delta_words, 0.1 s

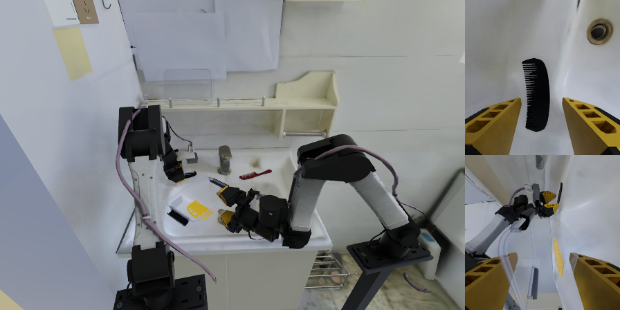R -35 502 503, -80 1 60, 1 100 -1, 74. L -213 558 724, 29 94 19, 27 11 -96, 59. Camera 577, 0 54 84, 100 0 0

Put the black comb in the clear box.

R right 0 tipaway 0 close 7 L up 4 away 5 tipaway 1 tipright 2 close 1
